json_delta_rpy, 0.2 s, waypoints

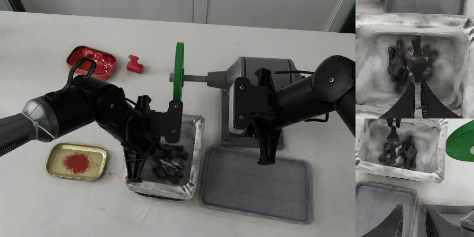R 327 -114 193, 17 50 -85, 97 5 23, 22. L 297 38 121, 13 -32 -94, -99 -3 -13, 6. Camera 1 -38 724, 53 6 -85, 10 -99 0

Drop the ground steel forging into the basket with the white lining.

{"right": {"position": {"x": -15.1, "y": -27.3, "z": -17.6}, "rotation": {"roll": -2.0, "pitch": 3.6, "yaw": -0.6}, "grip": 0.23}, "left": {"position": {"x": 2.8, "y": 12.2, "z": -6.7}, "rotation": {"roll": 6.4, "pitch": -6.3, "yaw": 4.7}, "grip": 0.00}}
